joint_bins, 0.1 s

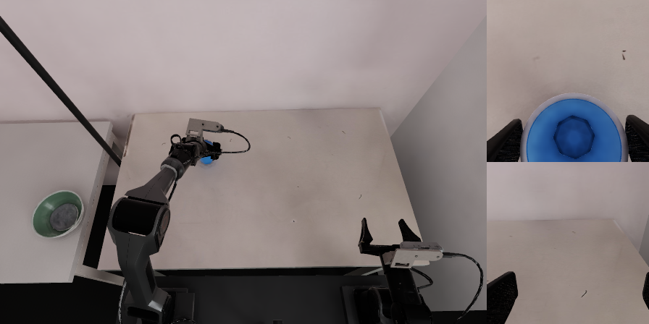R joints -3 -1 2 -3 13 0, 181 -306 159, 98 -6 -17, -6 -100 2, 94. L joints -11 112 -72 -5 18 4, 485 194 70, 56 -11 -82, -20 -98 -1, 80. Camera -24 49 894, 48 1 -88, -1 -100 -2

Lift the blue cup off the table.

128 128 128 128 128 128 255 128 128 127 127 129 129 202
